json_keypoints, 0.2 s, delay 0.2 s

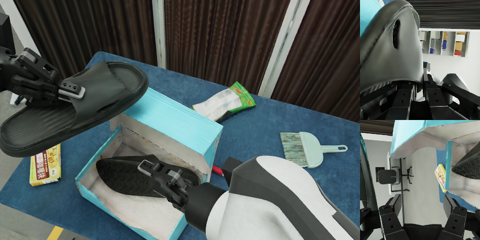R 297 134 292, 19 91 -38, -4 -38 -93, 60. L 326 291 429, 24 -93 -28, 12 -26 96, 8. Camera 109 -9 859, 48 23 -84, 43 -90 0
{"right": {"points": [274.9, 25.3, 337.2, 299.2, 149.2, 329.1, 295.6, 119.1, 255.0]}, "left": {"points": [296.3, 402.3, 463.1, 327.3, 287.4, 442.6, 323.9, 294.7, 415.7]}}

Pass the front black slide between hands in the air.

{"right": {"points": [281.4, 68.7, 381.9, 316.8, 189.7, 393.1, 312.6, 171.6, 315.3]}, "left": {"points": [360.7, 406.2, 469.8, 408.9, 297.0, 453.7, 403.4, 299.2, 434.6]}}
